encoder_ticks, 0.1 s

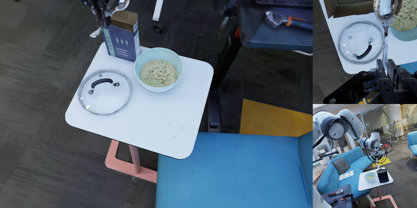R joints -9 46 40 -101 -19 141 -35, 580 342 230, -6 25 -97, -93 34 15, 10. Camera 429 732 573, 3 -45 -89, -100 -7 1
1947,2574,2500,894,1834,3648,1646,10

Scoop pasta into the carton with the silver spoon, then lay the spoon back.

2011,2540,2445,860,1777,3646,1697,0
